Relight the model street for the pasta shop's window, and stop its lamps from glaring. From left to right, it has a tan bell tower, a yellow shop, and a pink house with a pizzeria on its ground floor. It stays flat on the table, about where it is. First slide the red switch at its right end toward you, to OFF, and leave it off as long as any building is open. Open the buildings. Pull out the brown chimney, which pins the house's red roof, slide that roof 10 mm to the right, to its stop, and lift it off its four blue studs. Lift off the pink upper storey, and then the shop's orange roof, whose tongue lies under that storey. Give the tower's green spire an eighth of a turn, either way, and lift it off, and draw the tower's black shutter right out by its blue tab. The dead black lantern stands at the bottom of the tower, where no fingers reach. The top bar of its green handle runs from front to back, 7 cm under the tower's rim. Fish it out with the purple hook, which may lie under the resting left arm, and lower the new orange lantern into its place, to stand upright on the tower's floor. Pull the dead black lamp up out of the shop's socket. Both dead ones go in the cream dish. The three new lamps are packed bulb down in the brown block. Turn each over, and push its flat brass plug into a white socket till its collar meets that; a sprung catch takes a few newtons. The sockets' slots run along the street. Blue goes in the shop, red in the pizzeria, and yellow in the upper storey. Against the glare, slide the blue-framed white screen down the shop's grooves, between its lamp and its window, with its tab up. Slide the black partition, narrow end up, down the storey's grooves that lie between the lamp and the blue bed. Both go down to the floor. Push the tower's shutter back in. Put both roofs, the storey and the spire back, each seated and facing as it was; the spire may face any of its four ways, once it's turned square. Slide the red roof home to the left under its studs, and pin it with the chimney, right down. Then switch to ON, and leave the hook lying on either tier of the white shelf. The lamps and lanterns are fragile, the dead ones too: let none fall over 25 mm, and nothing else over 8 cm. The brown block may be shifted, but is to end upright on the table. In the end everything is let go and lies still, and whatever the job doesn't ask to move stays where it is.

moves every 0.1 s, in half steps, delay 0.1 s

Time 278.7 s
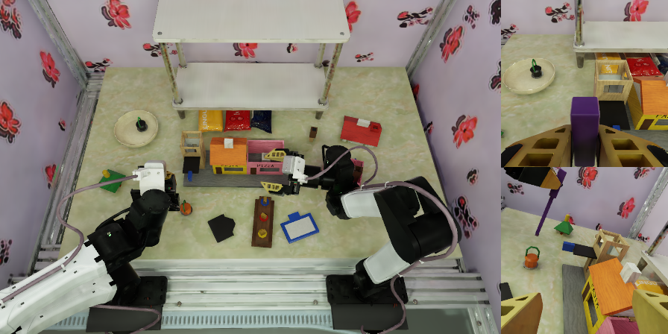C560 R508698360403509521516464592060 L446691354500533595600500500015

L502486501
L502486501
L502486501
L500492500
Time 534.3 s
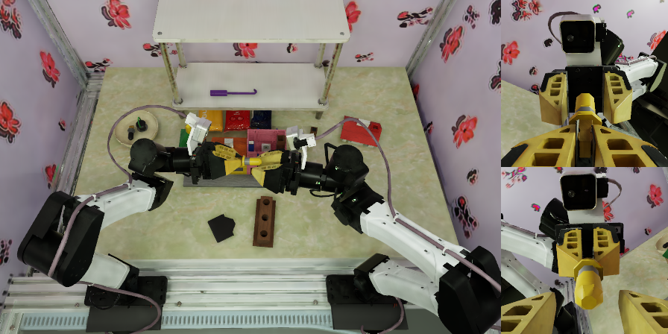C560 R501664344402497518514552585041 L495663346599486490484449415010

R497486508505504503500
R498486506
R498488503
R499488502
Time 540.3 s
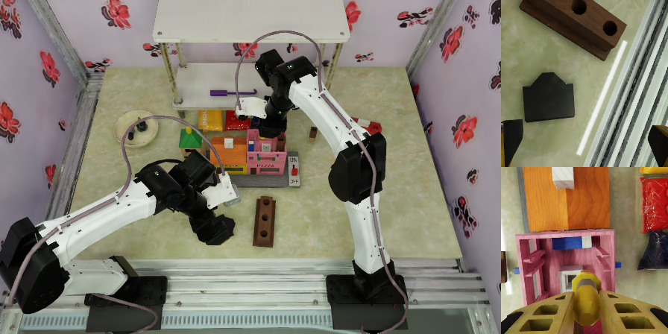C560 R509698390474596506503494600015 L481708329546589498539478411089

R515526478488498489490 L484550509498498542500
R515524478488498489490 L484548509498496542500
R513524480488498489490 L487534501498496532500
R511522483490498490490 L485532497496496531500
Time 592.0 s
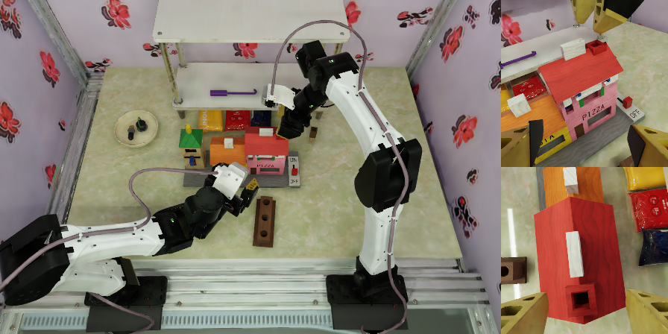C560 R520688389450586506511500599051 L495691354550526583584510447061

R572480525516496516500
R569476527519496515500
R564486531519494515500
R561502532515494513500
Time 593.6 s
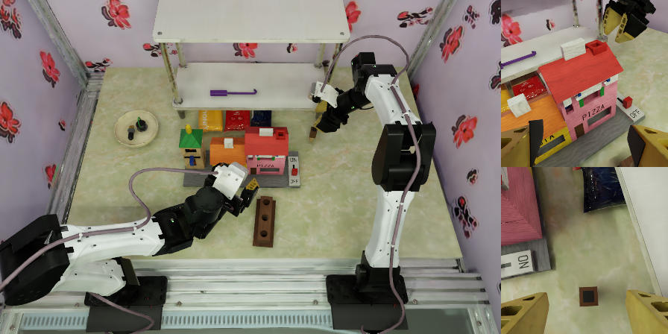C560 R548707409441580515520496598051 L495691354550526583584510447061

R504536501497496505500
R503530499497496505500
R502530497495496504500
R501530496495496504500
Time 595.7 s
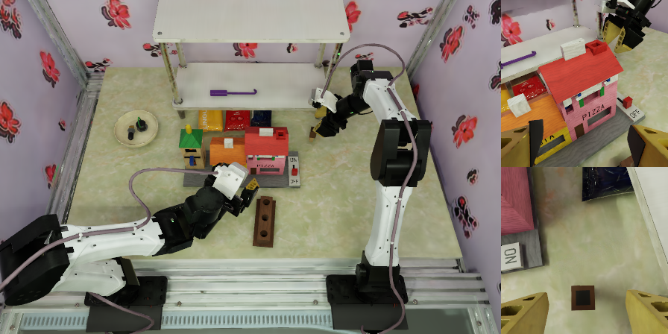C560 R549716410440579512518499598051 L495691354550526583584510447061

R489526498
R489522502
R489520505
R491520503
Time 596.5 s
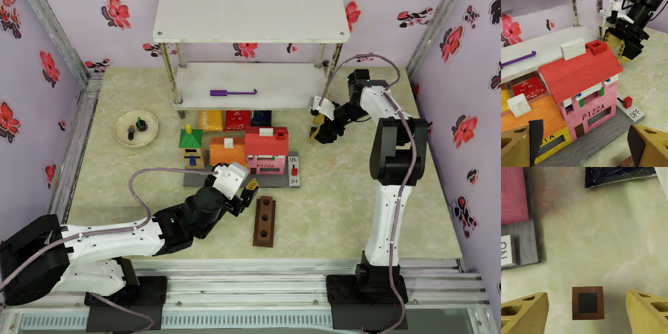C560 R549723409439579511518500598051 L495691354550526583584510447061

R492518502
R492514502
R492508502
R493502503
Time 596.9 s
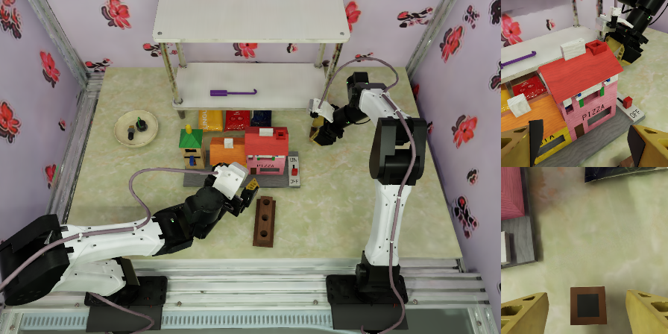C560 R549726409439579511518500598051 L495691354550526583584510447061

R492498502
R493498500
R491498499
R494498501
R496498499
R496498499
R496498499
R496498499
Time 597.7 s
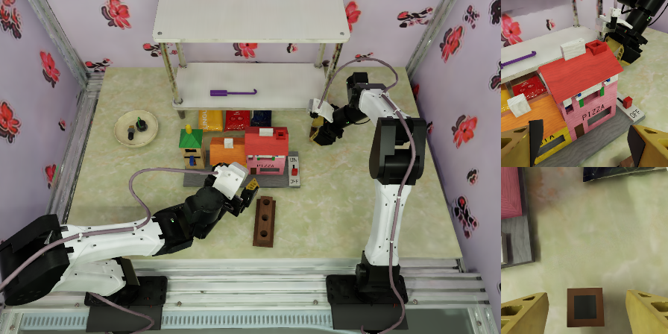C560 R549726410439579512518499598051 L495691354550526583584510447061

hold
hold
hold
hold
R500498500500500500460
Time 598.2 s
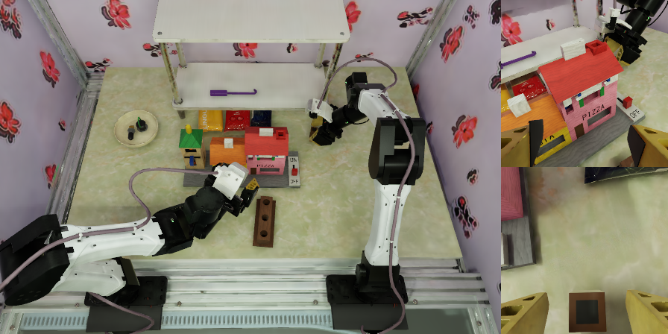C560 R548726409439579511518499598051 L495691354550526583584510447061

R502498501500500500460
R500498500500500500467
R502498501500500500482
R502498501500500500482
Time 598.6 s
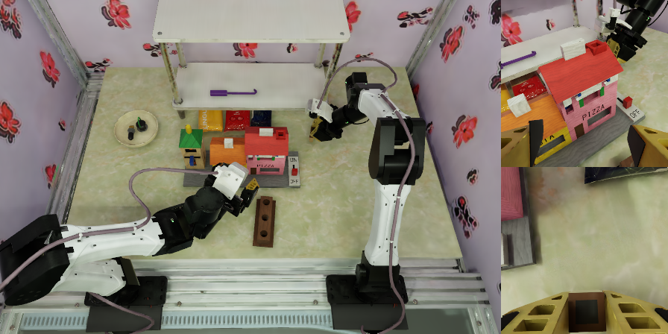C560 R548726409439579511518499598019 L495691354550526583584510447061

R502498501500500500482
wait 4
R501472498
R499446497
R495408487502500501490
R491376474506500502490
R484352455511498502490
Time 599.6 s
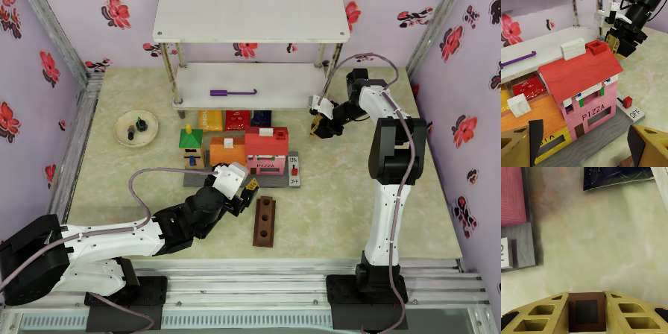C560 R548722410439579511518500598019 L495691354550526583584510447061

R479326449517496504490
R481358460515498506490
R480364458514498505490
R481370453511498505490
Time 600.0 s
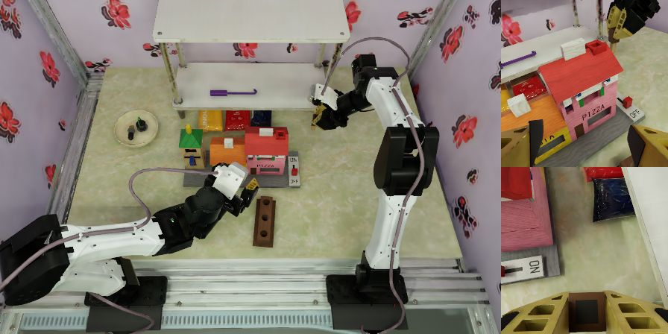C560 R546705405438577515516494599019 L495691354550526583584510447061

R478356444511498505490
R471332439517498507490
R479366449514498505490
R454388442511494505490
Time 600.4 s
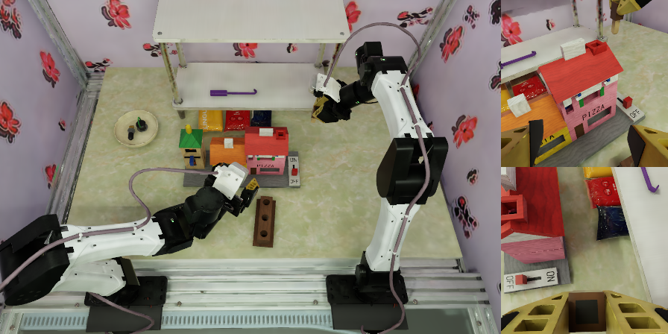C560 R543687400436575518514489598019 L495691354550526583584510447061

R432412437504490505490
R412438438501488503490
R411446447501488503490
R428456456503492502490
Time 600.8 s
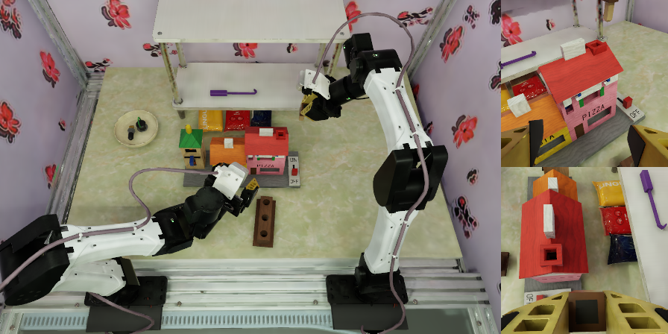C560 R531679393434574513507488599019 L495691354550526583584510447061

R454462471
R470474480501500498490
R480484484499502494490
R483490489497502493490
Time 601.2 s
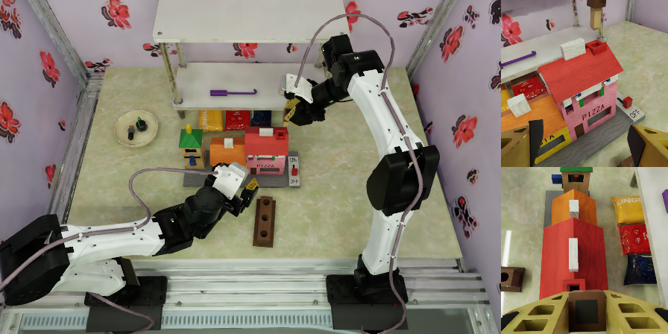C560 R522678389433574507502492600019 L495691354550526583584510447061

R487496491497502491490
R493502496497502491490
R501512498494504491490
R506520502491504489490
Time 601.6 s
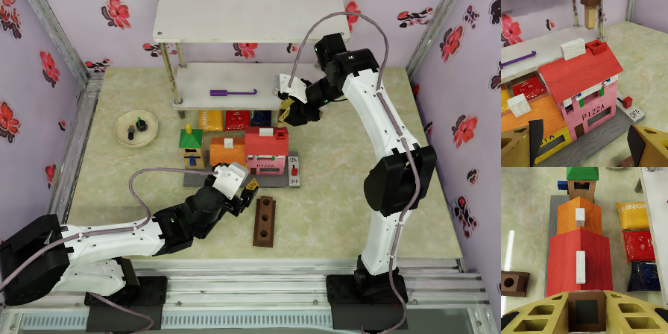C560 R519677387433574505500493600019 L495691354550526583584510447061

R507520500491504489490
R506522502491504489490
R507518497491504489490
R506510499495504489490
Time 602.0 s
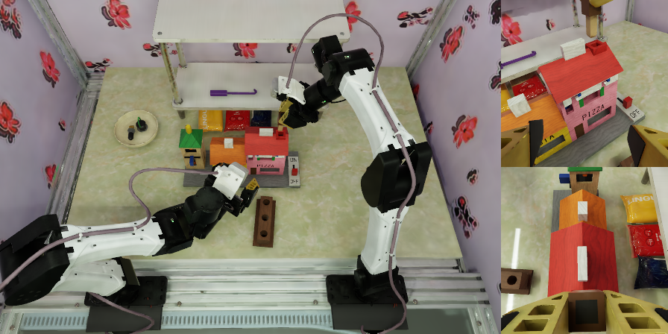C560 R519680387435576502501497600019 L495691354550527583584510447061

R506504499497504491490
R506500499500504493490
R506500499500504493490
R504502501500502493490
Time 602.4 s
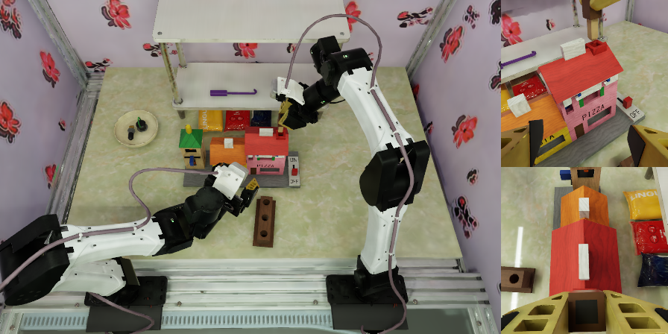C560 R519681387436577501501500600019 L495691354550527583584510447061

R504500501
hold
hold
R503504499
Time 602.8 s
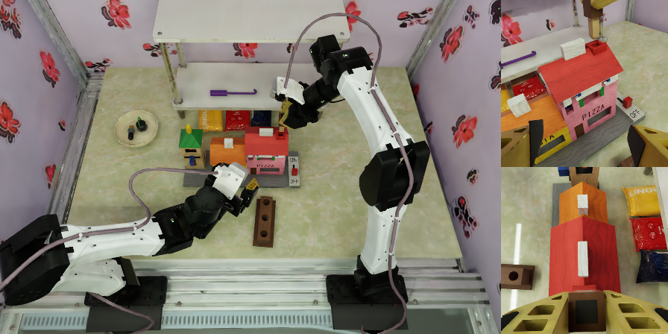C560 R519681387438578502502499600019 L495691354550527583584510447061

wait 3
R497502498
R496504495
R496504495
R498504496
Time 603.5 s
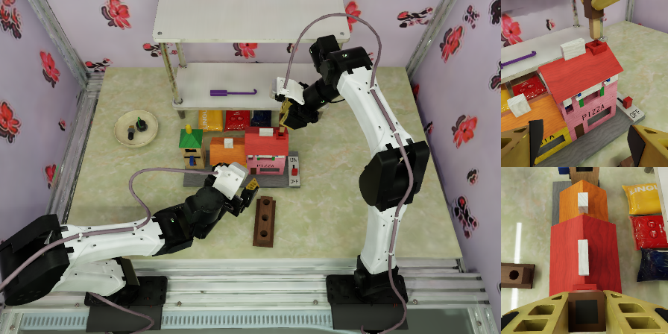C560 R519681387439579502502499600019 L495691354550527583584510447061

R499504497
R499504497
R499502497
R499502497
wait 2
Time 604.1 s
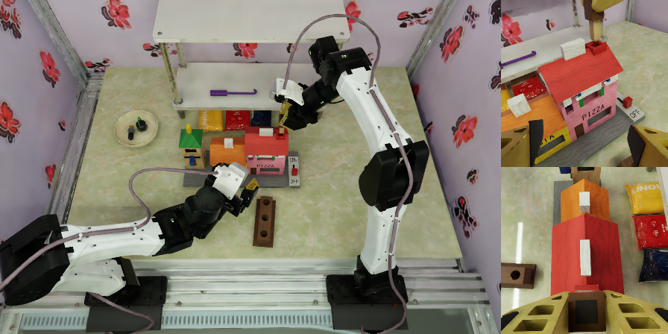C560 R519682387439579501502501600019 L495691354550527583584510447061

R500496500
R500494500
R498492499
R499492502
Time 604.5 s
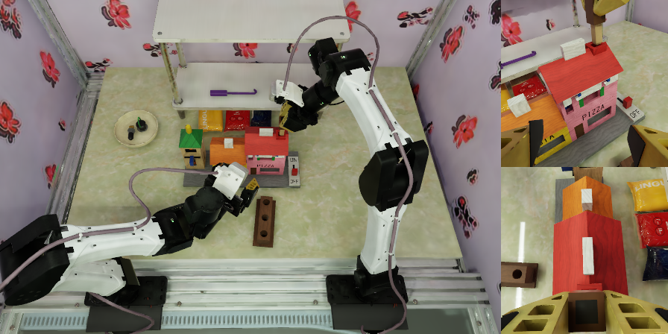C560 R519683386439579500502502600019 L495691354550527583584510447061

R499490502
R499490502
R499492502
R499492502
R500492500
R500492500
R500492500
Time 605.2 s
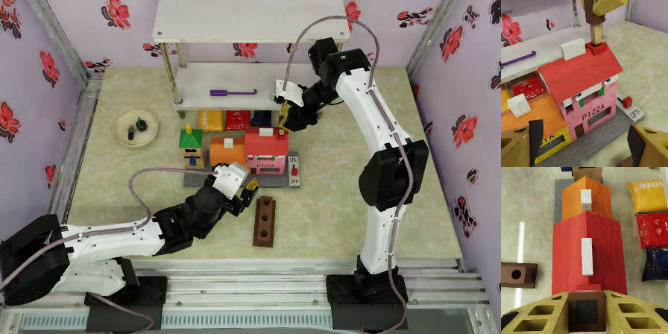C560 R519683386439579500502501600019 L495691354550527583584510447061

R499492497
R500494500
R500494500
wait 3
R498504503
R498508506
R498512506497500501490
R498518506
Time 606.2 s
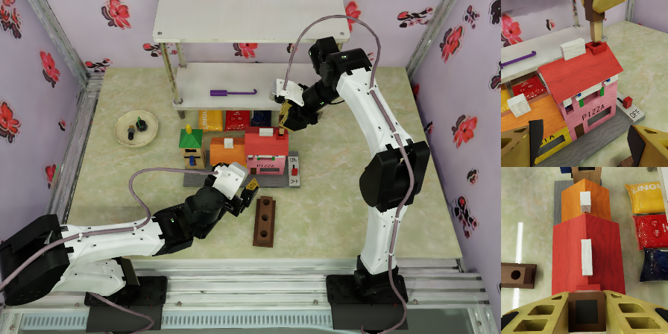C560 R519682386439579501502500600019 L495691354550527583584510447061

R498520506494500501490
R498522506493500500490
R498524503493500500490
R498524503493500500490
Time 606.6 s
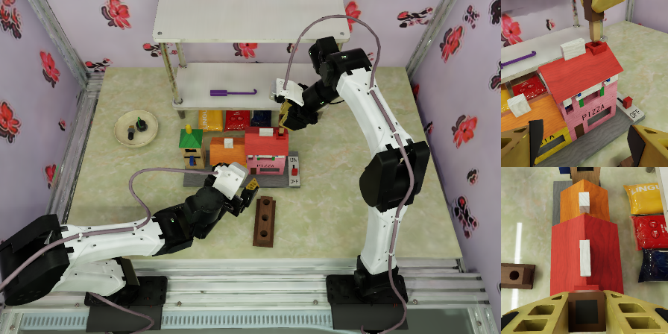C560 R519682387438579501502500600019 L495691354550527583584510447061

R499536504493500500490
R499544502496500499490
R499550502
R499536502
R499520502
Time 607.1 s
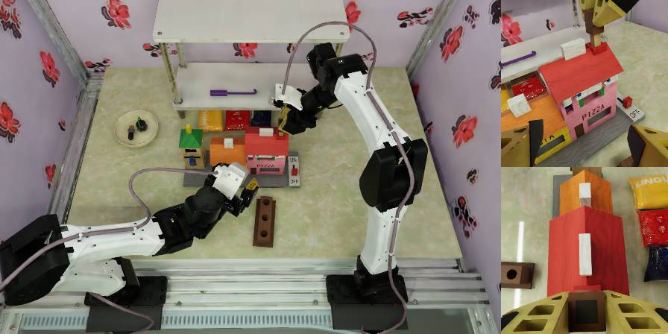C560 R519687387439579500502502600019 L495691354550527583584510447061

R499518502
R501524498502500501490
R501526498
R501524498
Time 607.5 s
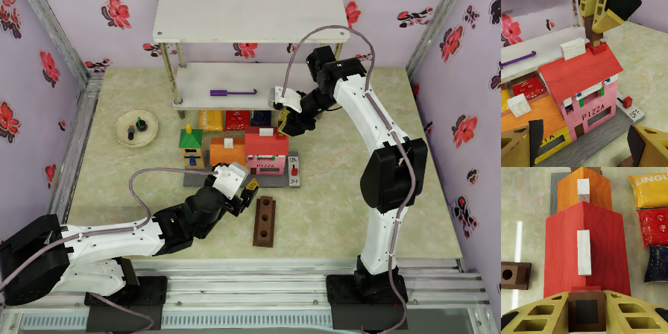C560 R519690387439579500502501600019 L495691354550527583584510447061

R499516502
R500510500
R500508500
R501508498
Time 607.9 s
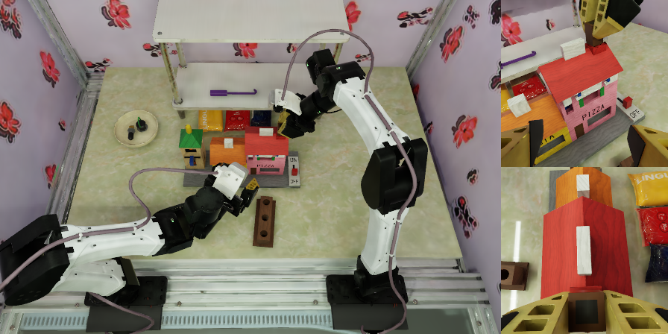C560 R519691387439579501502500600019 L495691354550527583584510447061

R501508498
R501508498
R501508498
R501506498
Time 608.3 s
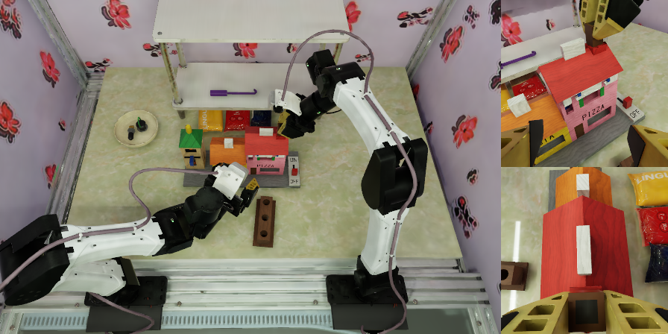C560 R519691387438579501502500600019 L495691354550527583584510447061

R501504498
R501504498
R501504498
R501504498
R501504498
R501504498
R501504498
R499504497
R499504497
R499504497
R501504498
R501504498
R501504498
R500504500
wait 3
R500504500500500500534
R500504500500500500534
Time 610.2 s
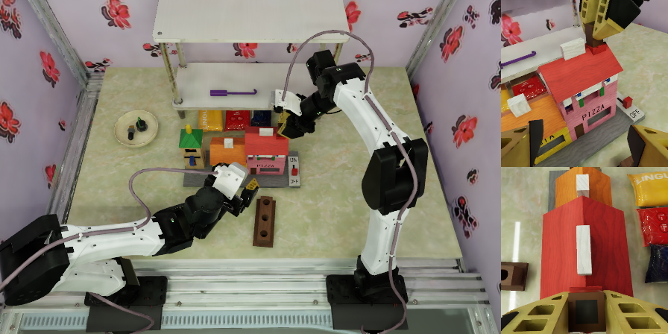C560 R519691387438579501502500600019 L495691354550527583584510447061

R500502500502500501527
R499494504
R499492504
R497492505
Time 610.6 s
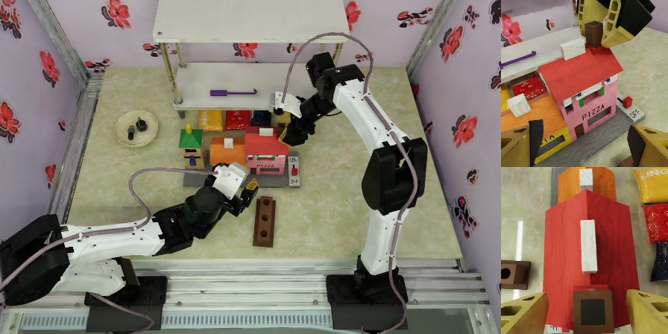C560 R519693386439579500502502600052 L495691354550527583584510447061

R515468503
R532444502502502501500
R550418500505500506500
R565404496509498511500
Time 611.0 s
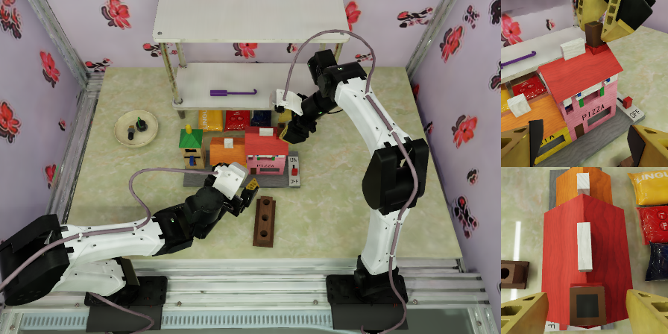C560 R521689388438578502502499600052 L495691354550527583584510447061

R568436486511496522479
R562458477516492533479
R540502467513490528488
R521534473510490521500
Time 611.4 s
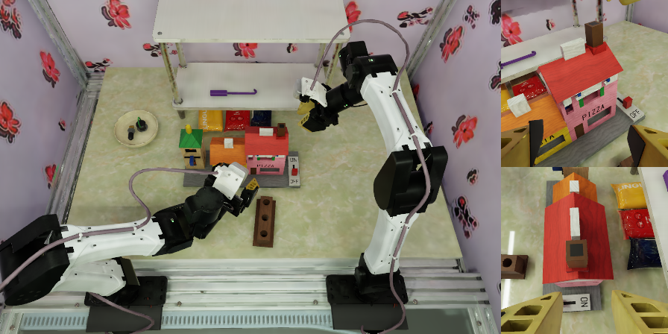C560 R532682387431572507505495600032 L495691354550527583584510447061

R505558482509492516500
R500542493509494511500
R503540495510496510500
R508540498512498508500
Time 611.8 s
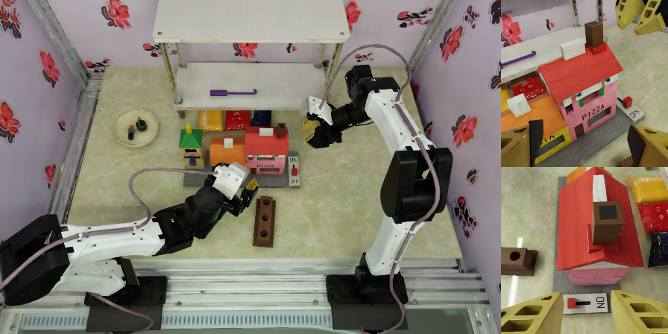C560 R534693382426567503502498600031 L495691354550527583584510447061

R513558492507498507500
R511544495505498506500
R509546497507498507500
R509554497505498506500
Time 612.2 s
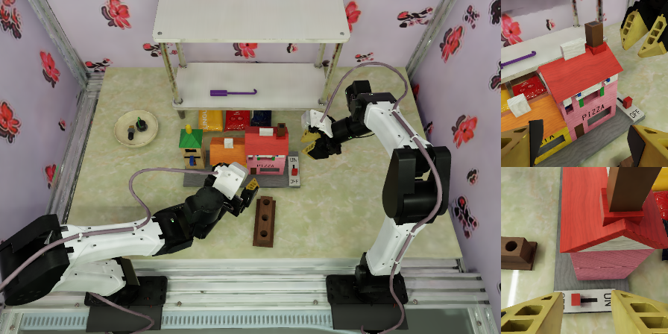C560 R535702380425566503502499600031 L495691354550527583584510447061

R512574489500498507500
R511556495501498506500
R508564498501498506500
R505578496498500506500
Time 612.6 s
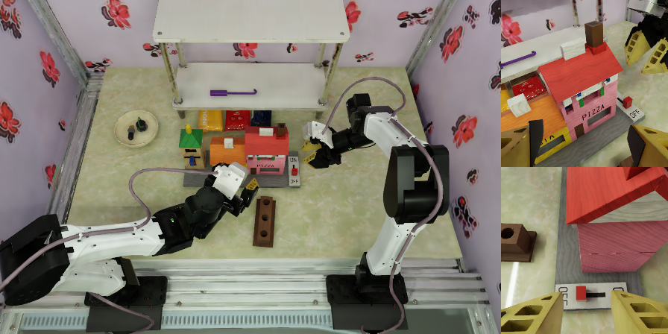C560 R537710378423564503502498600031 L495691354550527583584510447061

R505588489494500505500
R495578494494498505500
R483560503
R475548505
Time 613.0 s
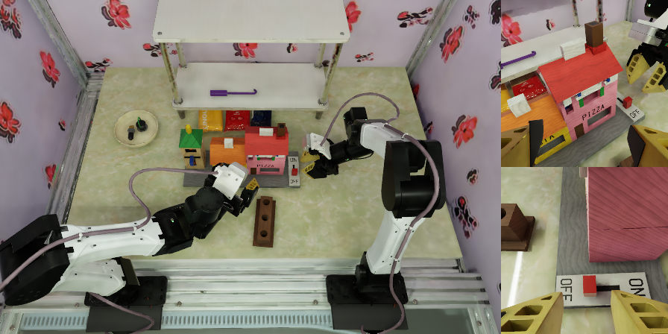C560 R537721376422563502502500600031 L495691354550527583584510447061

R473548501
R468548500
R469548503493502503500
R479538517493502503500
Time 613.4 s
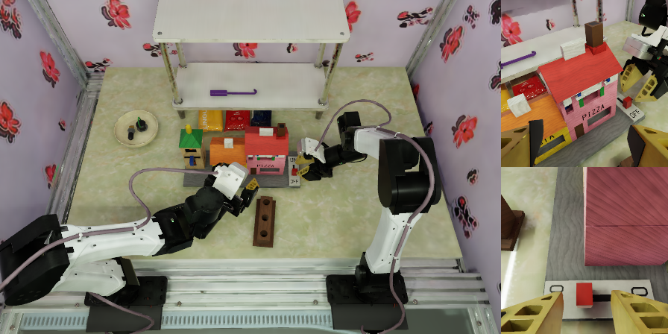C560 R534726377422562503501496600031 L495691354550527583584510447061

R486528527493502503500
R495518533492502502500
R496506531
R496502527
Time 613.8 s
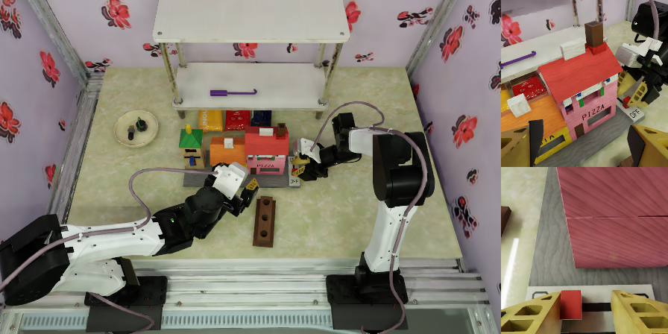C560 R532730380422562502501497600031 L495691354550527583584510447061

R499504519493502503500
R501508520492502502500
R501508520490502500500
R499508519489502502500
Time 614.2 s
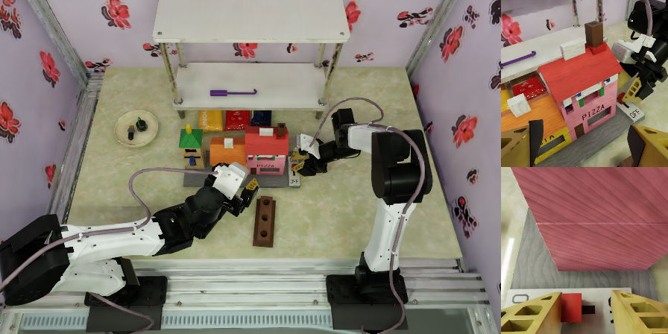C560 R532730383422562504501495600031 L495691354550527583584510447061

R500508517489502502500
R500508510489502502500
R502508504489502502500
R502508504492502502500
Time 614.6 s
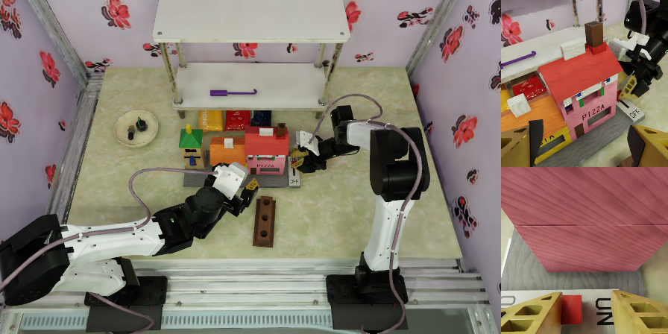C560 R531730385422562503501496600031 L495691354550527583584510447061

R502508504492502502500
R502508504492502502500
R501508503492502502500
R502506504492502502500
R503504502
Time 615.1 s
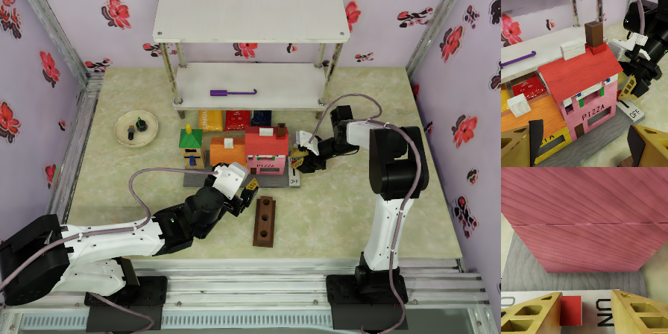C560 R531730385421562502501498600031 L495691354550527583584510446061

R503502502
R503502502
R503502502
R503502502
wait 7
R513490495
R525480485
R549454485
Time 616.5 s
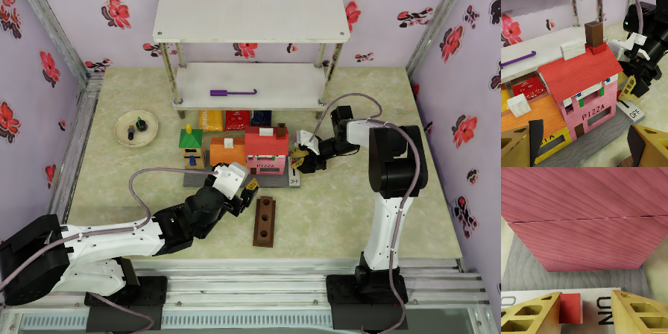C560 R532731385421561501502502600031 L495691354550527583584510446061

R566426484
R578396478507494497539
R581376466508492498539
R569380448506488499522
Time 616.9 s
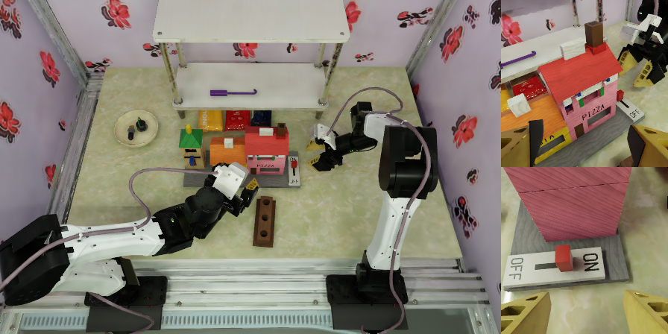C560 R543726387421561504507502600048 L495691354550527583584510446061

R557394437500486500500
R526428440496486499500
R501454445494486501500
R485468454496488499500
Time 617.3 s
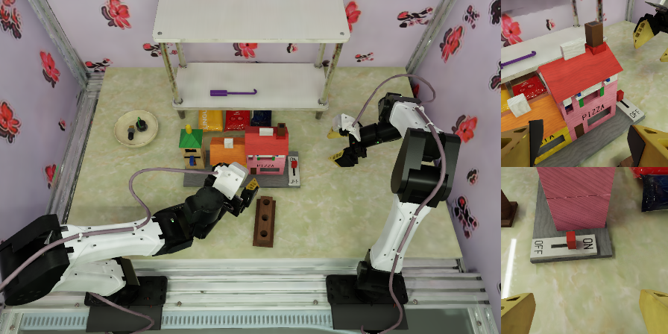C560 R556712386422562506507499600070 L495691354550527583584510446061

R484470463498490499500
R483470469500490500500
R483470472502492501500
R487474477502494501500
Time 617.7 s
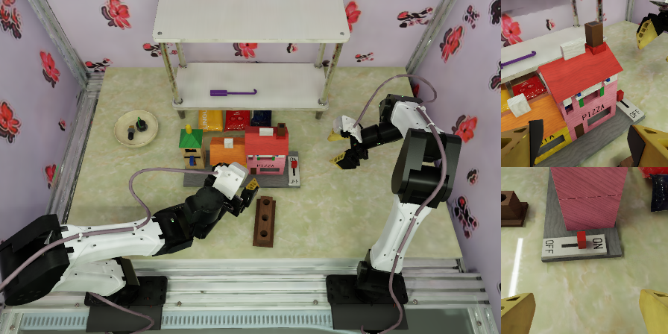C560 R556711383422562503505501600070 L495691354550527583584510446061

R488484482
R490498486
R494508491
R499510494
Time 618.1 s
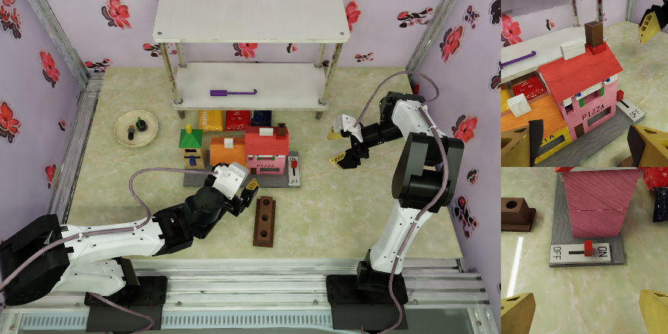C560 R555707381422562503502499600070 L495691354550527583584510446061

R499508497
R500506500
R500504500
R501504503
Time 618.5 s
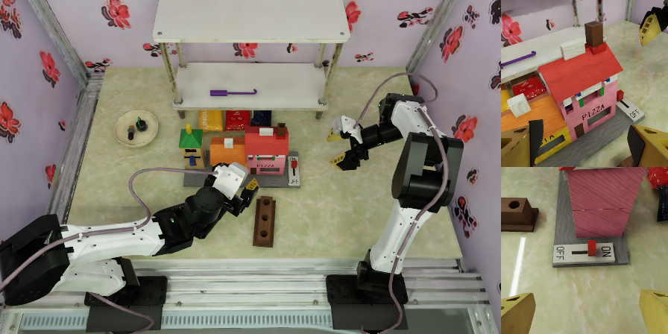C560 R555708380421562502502500600070 L495691354550527583584510446061

hold
hold
hold
hold
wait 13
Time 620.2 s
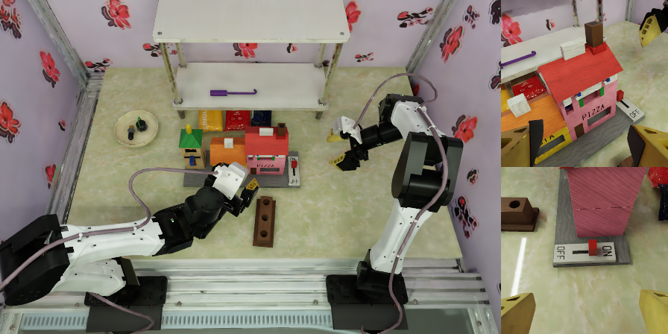C560 R555708380421562501502501600070 L495691354550527583584510446061

hold
hold
hold
hold
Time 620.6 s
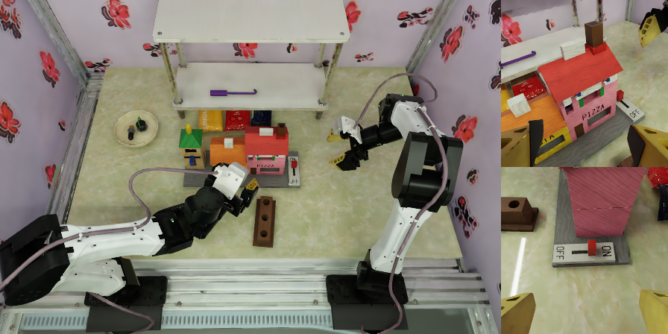C560 R555708380421562502502500600070 L495691354550527583584510446061

done
